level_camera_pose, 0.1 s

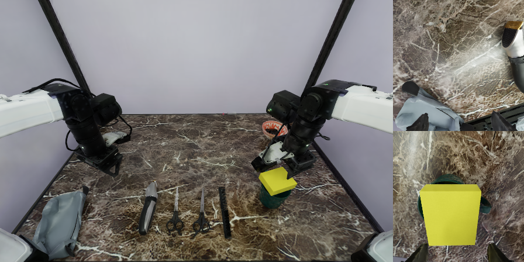R 257 423 326, -1 100 3, -32 -3 95, 59. L -280 430 328, -1 100 -1, 89 0 -45, 63. Camera 581, -1 65 76, 100 1 0
R564606332499600503468497595059 L430608332499600499589500455063

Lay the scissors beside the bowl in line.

R568607331501600499474502597060 L430608332499600499589500455064
